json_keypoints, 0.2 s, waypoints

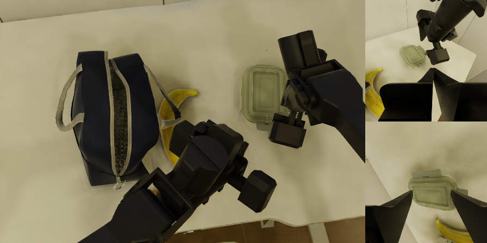R 438 -271 116, 44 -10 -89, -82 38 -44, 65. L 313 -141 200, 53 -70 -49, -73 -66 15, 0. Camera 50 1 923, 41 -6 -91, -14 -99 0
{"right": {"points": [385.3, -258.8, 223.4, 472.2, -286.8, 134.7, 403.2, -255.0, 97.4]}, "left": {"points": [250.1, -57.2, 258.7, 306.1, -147.4, 201.9, 320.8, -134.1, 198.9]}}

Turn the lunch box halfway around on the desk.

{"right": {"points": [416.2, -227.3, 219.6, 487.6, -272.4, 124.2, 440.5, -206.5, 96.2]}, "left": {"points": [250.1, -57.3, 258.9, 306.1, -147.5, 202.1, 320.8, -134.2, 199.1]}}
